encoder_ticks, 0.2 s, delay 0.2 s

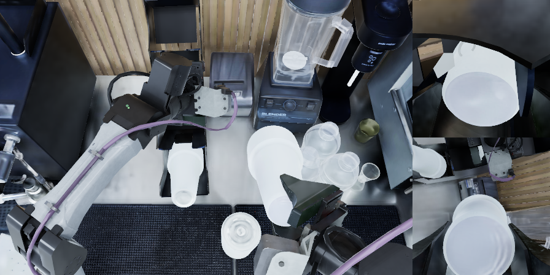R joints 81 65 105 -63 30 -41, 143 -89 463, 62 71 -33, 63 -20 75, 56. L joints -31 105 107 -41 -8 67, 462 94 284, 72 -28 -63, -67 -4 -74, 87. Camera -3 4 948, 45 3 -89, 3 -100 -2
2969,2787,3247,1336,2389,1580,56,1694,3244,3265,1577,1956,2811,87

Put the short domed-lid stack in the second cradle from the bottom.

2969,2787,3247,1336,2389,1580,15,1695,3245,3266,1581,1964,2812,87
